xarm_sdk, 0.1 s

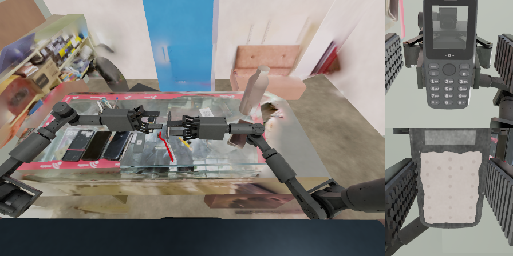R 421 76 150, 0 100 0, 0 0 -100, 43. L 459 129 150, 0 -100 0, 0 0 100, 61. Base. Head 0 52. Camera 59 -1 605, 63 0 -78, 0 -100 0
right.set_servo_cartesian([421.3, 76.5, 150.0, -90.0, -0.1, -0.2])
right.set_gripper_position(453)
left.set_servo_cartesian([459.5, 129.1, 150.0, 90.1, 0.3, 0.0])
left.set_gripper_position(641)
base.move(0.0, 0.0, 0.0)
head.move(0.0, 51.5)

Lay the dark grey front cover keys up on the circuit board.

right.set_servo_cartesian([421.2, 76.5, 150.3, -89.9, -0.2, -0.2])
right.set_gripper_position(419)
left.set_servo_cartesian([457.7, 107.3, 149.0, 90.2, -0.2, 0.6])
left.set_gripper_position(648)
